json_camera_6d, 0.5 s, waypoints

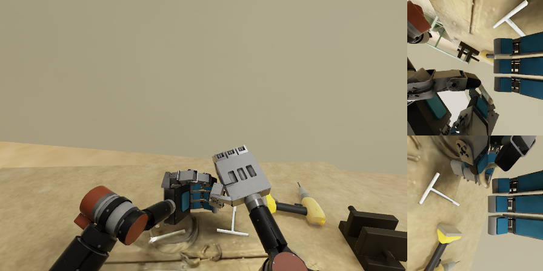R 56 158 608, 3 60 80, -28 77 -57, 11, tips -98 -68 134, -91 -99 128, -58 -101 111, -32 -116 106. L 42 162 617, 98 -6 -21, 20 57 79, 23, tips -100 69 133, -93 105 129, -65 118 126, -37 129 117. Base. Camera 547, 0 -94 -35
{"right": {"position": [0.056, 0.158, 0.608], "rotation": [0.958, 0.212, -0.192, -0.284, 0.772, -0.569], "gripper": 0.011, "thumb": [-0.098, -0.068, 0.134], "index": [-0.091, -0.099, 0.128], "middle": [-0.058, -0.101, 0.111], "ring": [-0.032, -0.116, 0.106]}, "left": {"position": [0.042, 0.162, 0.617], "rotation": [-0.073, 0.817, -0.573, 0.205, 0.574, 0.793], "gripper": 0.023, "thumb": [-0.100, 0.069, 0.133], "index": [-0.093, 0.105, 0.129], "middle": [-0.065, 0.118, 0.126], "ring": [-0.037, 0.129, 0.117]}, "base": [0.000, 0.000, 0.000]}

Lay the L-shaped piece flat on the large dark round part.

{"right": {"position": [0.056, 0.158, 0.608], "rotation": [0.958, 0.212, -0.192, -0.285, 0.772, -0.568], "gripper": 0.010, "thumb": [-0.099, -0.067, 0.135], "index": [-0.092, -0.100, 0.129], "middle": [-0.058, -0.102, 0.112], "ring": [-0.033, -0.116, 0.107]}, "left": {"position": [0.045, 0.162, 0.616], "rotation": [-0.074, 0.816, -0.574, 0.209, 0.575, 0.791], "gripper": 0.023, "thumb": [-0.099, 0.069, 0.133], "index": [-0.092, 0.104, 0.129], "middle": [-0.065, 0.117, 0.125], "ring": [-0.037, 0.129, 0.117]}, "base": [0.000, 0.000, -0.002]}
